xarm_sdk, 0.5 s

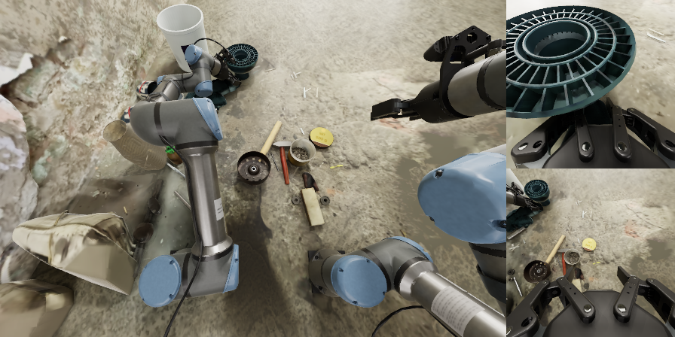R 376 -323 401, 45 -3 -89, -2 -100 2, 88. L 932 108 23, 38 -53 -75, -81 -58 0, 45. Camera 77 14 769, 40 0 -92, 0 -100 0
right.set_servo_cartesian([375.6, -323.3, 400.9, 178.7, -27.0, -0.4])
right.set_gripper_position(850)
left.set_servo_cartesian([932.5, 107.6, 22.8, -179.9, -41.0, -54.3])
left.set_gripper_position(436)

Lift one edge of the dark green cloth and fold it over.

left.set_servo_cartesian([931.8, 106.0, 26.8, -180.2, -40.8, -54.1])
left.set_gripper_position(566)
